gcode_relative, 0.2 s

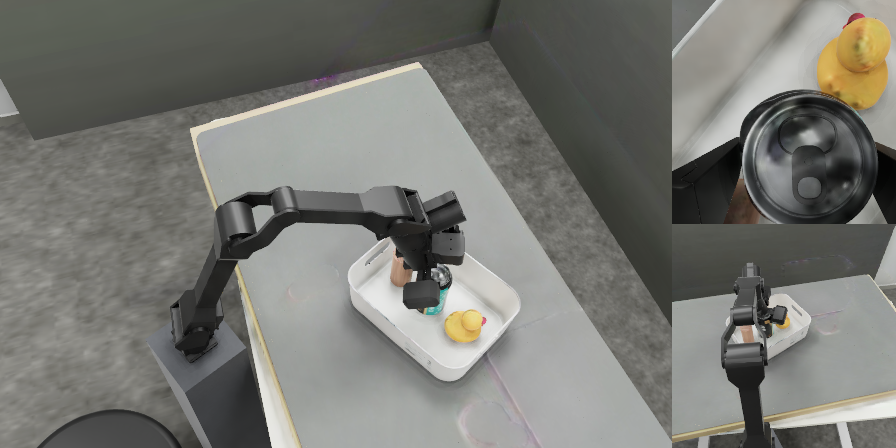R 403 -226 94, 28 -29 -92, -72 -69 0, 62. Camera -154 -596 1217, 37 43 -83, 76 -65 0

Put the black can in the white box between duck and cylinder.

G91 G1 X-0.4 Y0.0 Z0.9 A0.2 B-0.1 C-0.1 S57.5
